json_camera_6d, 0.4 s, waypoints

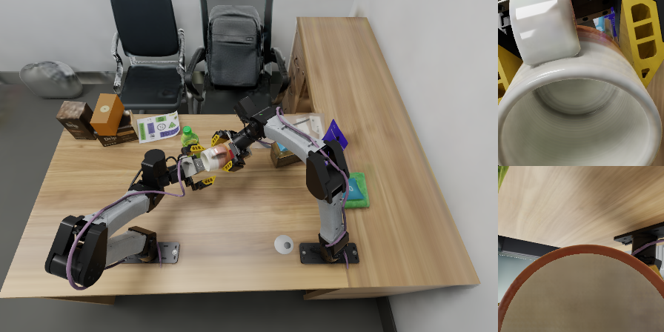R -100 -31 907, -77 53 36, 45 84 -30, 85. L -142 -8 898, 84 -29 45, 36 93 -7, 94. Camera 945, 2 -50 -87
{"right": {"position": [-0.100, -0.031, 0.907], "rotation": [0.464, 0.067, 0.883, 0.445, 0.844, -0.298], "gripper": 0.085}, "left": {"position": [-0.142, -0.008, 0.898], "rotation": [0.397, -0.222, -0.891, 0.360, 0.930, -0.072], "gripper": 0.094}}

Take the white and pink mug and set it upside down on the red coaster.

{"right": {"position": [-0.058, -0.042, 0.948], "rotation": [0.651, -0.211, 0.729, 0.528, 0.816, -0.236], "gripper": 0.074}, "left": {"position": [-0.194, 0.023, 0.866], "rotation": [0.382, -0.209, -0.900, 0.271, 0.957, -0.107], "gripper": 0.094}}
